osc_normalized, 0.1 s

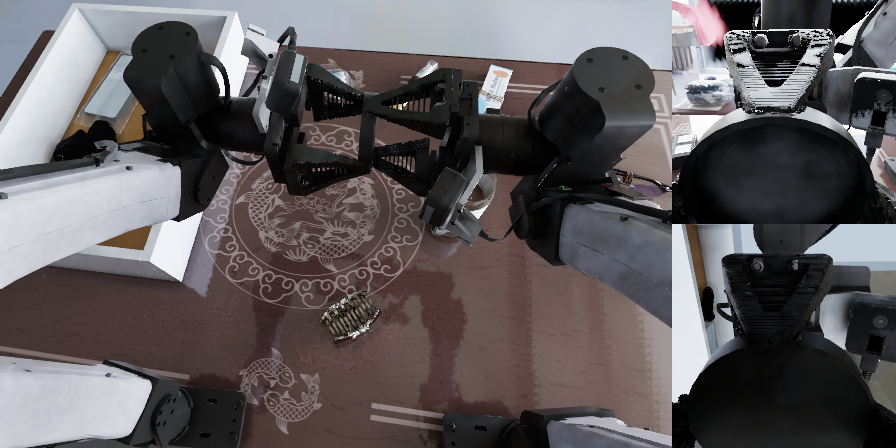R 291 -18 256, 6 100 -1, 3 1 100, 77. L 291 -5 253, -4 -100 0, -100 4 0, 78. Camera 48 -11 571, 40 7 -91, 9 -100 -4

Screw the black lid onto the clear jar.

[0.000, 0.000, 0.000, 0.000, 0.000, 0.000, -0.24, 0.000, 0.000, 0.000, 0.000, 0.000, 0.000, -1.00]
